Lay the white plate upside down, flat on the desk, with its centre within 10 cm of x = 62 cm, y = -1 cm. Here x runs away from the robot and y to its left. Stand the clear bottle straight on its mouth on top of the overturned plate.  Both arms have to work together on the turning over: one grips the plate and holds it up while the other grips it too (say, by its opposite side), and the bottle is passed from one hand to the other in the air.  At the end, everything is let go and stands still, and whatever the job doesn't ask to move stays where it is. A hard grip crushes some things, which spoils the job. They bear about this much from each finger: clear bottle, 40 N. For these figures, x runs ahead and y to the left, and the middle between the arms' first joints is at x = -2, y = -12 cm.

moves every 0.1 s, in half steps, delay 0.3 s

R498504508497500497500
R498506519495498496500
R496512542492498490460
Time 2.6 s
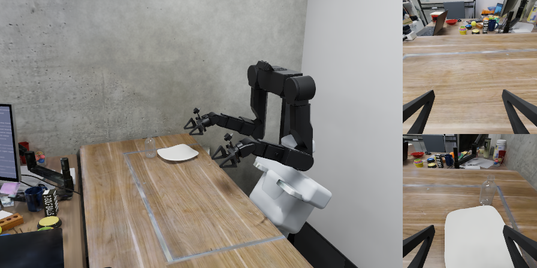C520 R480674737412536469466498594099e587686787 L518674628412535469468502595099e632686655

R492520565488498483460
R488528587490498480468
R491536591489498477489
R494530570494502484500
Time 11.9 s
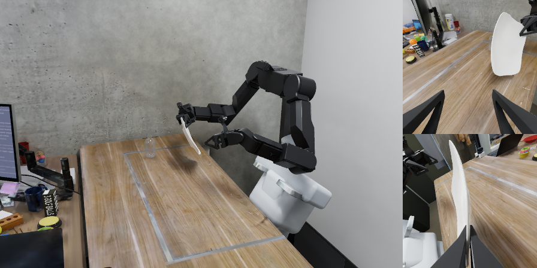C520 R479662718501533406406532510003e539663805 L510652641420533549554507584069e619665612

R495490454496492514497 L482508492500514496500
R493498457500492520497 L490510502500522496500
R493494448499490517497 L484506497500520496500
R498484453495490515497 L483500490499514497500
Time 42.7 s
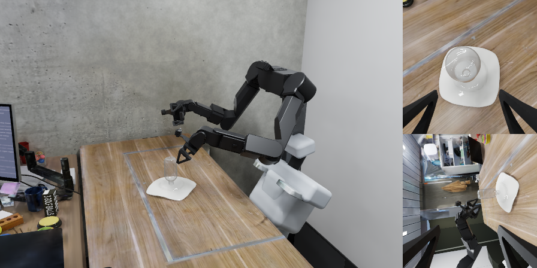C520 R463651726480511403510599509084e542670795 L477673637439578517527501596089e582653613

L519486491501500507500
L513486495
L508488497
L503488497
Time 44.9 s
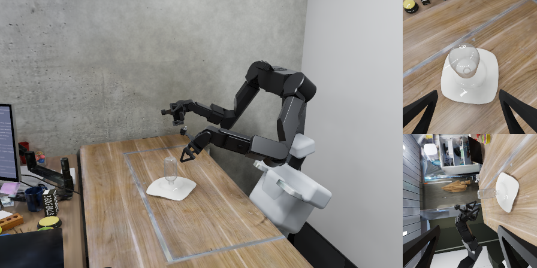C520 R463651726480511403510599509084e542670795 L481671636435574518527501596089e587654611

done
